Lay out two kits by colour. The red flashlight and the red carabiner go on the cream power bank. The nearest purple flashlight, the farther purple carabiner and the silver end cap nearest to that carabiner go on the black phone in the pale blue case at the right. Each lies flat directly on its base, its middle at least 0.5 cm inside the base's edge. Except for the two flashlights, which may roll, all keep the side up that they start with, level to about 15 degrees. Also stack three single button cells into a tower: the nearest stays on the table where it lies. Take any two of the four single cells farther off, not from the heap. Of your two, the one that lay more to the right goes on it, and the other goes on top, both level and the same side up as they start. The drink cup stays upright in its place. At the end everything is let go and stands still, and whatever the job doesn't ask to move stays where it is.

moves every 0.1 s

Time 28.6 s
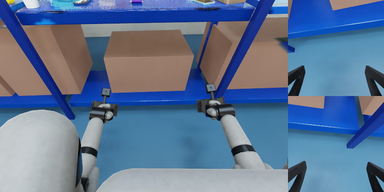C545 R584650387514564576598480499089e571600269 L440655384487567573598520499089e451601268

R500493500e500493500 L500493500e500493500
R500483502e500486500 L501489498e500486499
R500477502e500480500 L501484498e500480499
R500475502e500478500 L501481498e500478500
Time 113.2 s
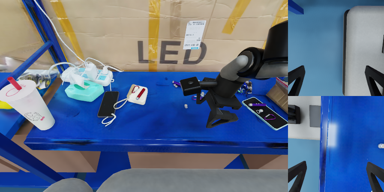C546 R541589316479598497496502600088e606506259 L440712253501596528600499499089e427588210

R505496494
R502498498
R502498503
R502498503
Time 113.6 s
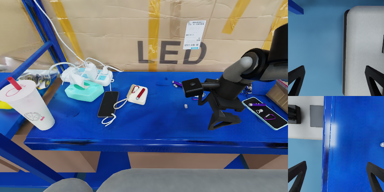C546 R541589314479598497496502600088e606506257 L440712253501596528600499499089e427588210

R502498502
R501498502
R502498502
R501498502
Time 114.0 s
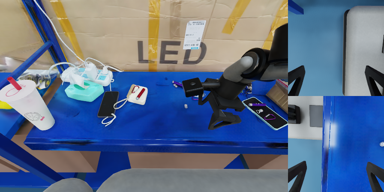C546 R542589315479598498497501600088e606506257 L440712253501596528600499499089e427588210

R501499501
hold
hold
hold
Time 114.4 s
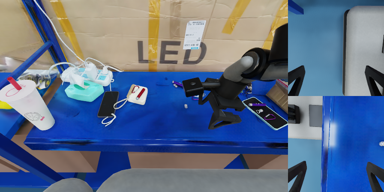C546 R542589315479598498497501600088e606506257 L440712253501596528600499499089e427588210

hold
hold
hold
hold
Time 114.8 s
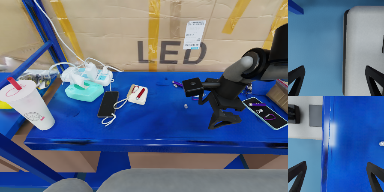C546 R542589315479598498497501600088e606506257 L440712253501596528600499499089e427588210

done
